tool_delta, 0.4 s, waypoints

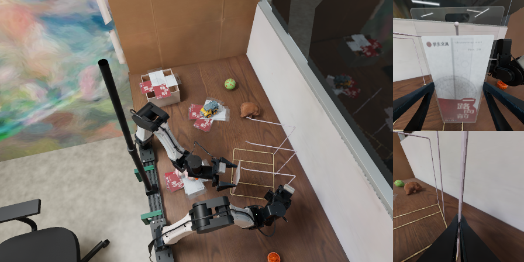R 384 1092 388, 60 16 78, 79 1 -61, 3. L 157 1029 415, 99 2 -12, -12 1 -99, 82. Camera 1240, 0 85 52, 100 0 0

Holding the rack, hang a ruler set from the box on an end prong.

R500500500500500500497 L498500511499500500489
